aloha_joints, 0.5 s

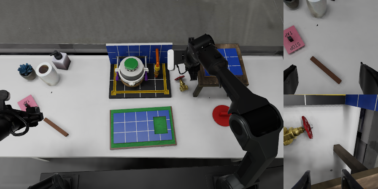R joints 18 110 -96 -13 61 -66, 447 -194 171, 36 -8 -93, 93 0 36, 30. L joints 24 49 -53 -15 64 23, 213 355 283, 60 8 -80, 10 -99 -3, 69. Camera 3 5 849, 42 -1 -91, -2 -100 0
[0.423, 0.862, -0.930, -0.253, 1.112, 0.409, 0.71, 0.319, 1.922, -1.682, -0.233, 1.066, -1.155, 0.32]

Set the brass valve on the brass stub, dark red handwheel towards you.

[0.489, 0.856, -0.923, -0.303, 1.134, 0.449, 0.72, 0.404, 1.972, -1.635, -0.327, 1.036, -1.209, 0.31]
